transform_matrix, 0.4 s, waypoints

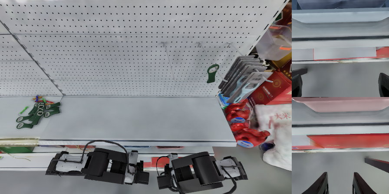R 40 -164 -170, 49 -1 -87, 0 -100 1, 30. L 61 82 -189, 54 1 -84, 1 -100 -1, 87. Camera -90 -6 726, 62 1 -79, 2 -100 0
right matrix: 0.871 -0.004 0.492 0.040 0.000 -1.000 -0.008 -0.164 0.492 0.007 -0.871 -0.170; gripper: 0.030
left matrix: 0.842 0.009 0.540 0.061 0.005 -1.000 0.010 0.082 0.540 -0.006 -0.842 -0.189; gripper: 0.087

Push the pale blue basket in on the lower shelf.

done
